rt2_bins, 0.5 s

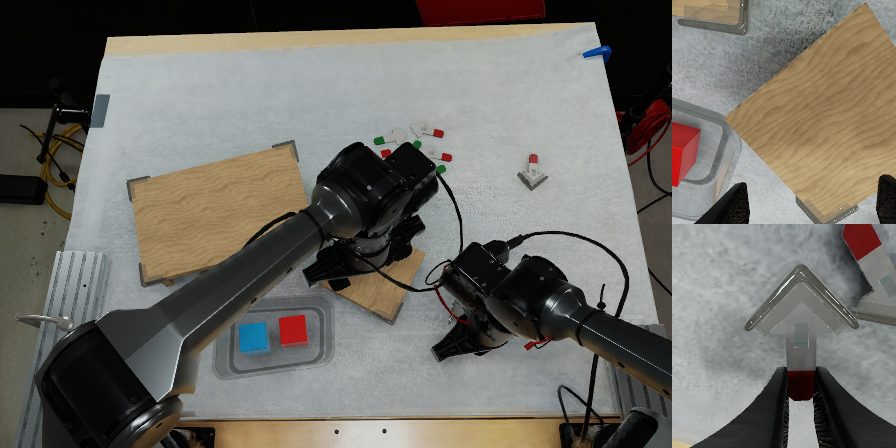R 154 -131 41, -1 0 -100, 46 -89 0, 12. L 232 26 117, -1 0 -100, 44 -90 -1, 60. Camera 18 48 837, 36 2 -93, -1 -100 -2

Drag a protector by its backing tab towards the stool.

0 122 142 117 128 128 129 255 128 128 128 128 128 128 101
